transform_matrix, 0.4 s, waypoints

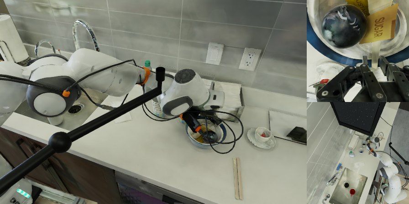R 508 -713 72, 32 -43 -85, 75 66 -5, 25. Camera -161 -637 722, 72 23 -65, 30 -95 -1
matrix: -0.580 0.751 0.316 0.508 0.618 0.659 -0.429 -0.713 -0.530 -0.053 -0.846 0.072; gripper: 0.025

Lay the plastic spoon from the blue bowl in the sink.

matrix: -0.581 0.751 0.314 0.508 0.619 0.658 -0.428 -0.712 -0.528 -0.055 -0.847 0.073; gripper: 0.026
